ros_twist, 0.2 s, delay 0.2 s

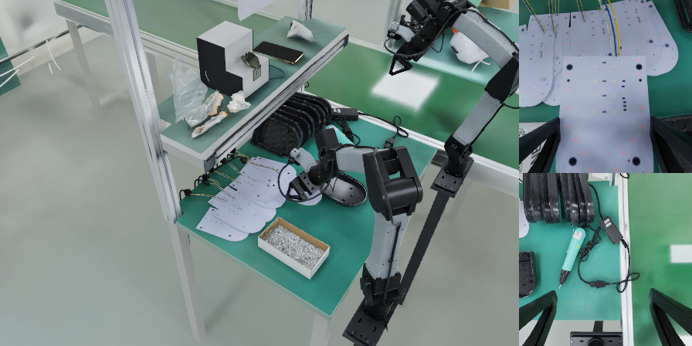R 281 -352 302, 46 3 -89, 1 -100 -2, 98. L 359 111 81, 59 2 -80, -6 -100 -8, 91. Camera -85 952 1059, 41 -59 -70, -82 -58 0

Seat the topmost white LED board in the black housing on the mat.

right_twist: {linear: {x: 0.000, y: 0.000, z: 0.000}, angular: {x: 0.00, y: 0.00, z: 0.00}}
right_gripper: {position: 0.098}
left_twist: {linear: {x: -0.093, y: -0.098, z: -0.003}, angular: {x: 0.03, y: -0.01, z: 0.10}}
left_gripper: {position: 0.079}
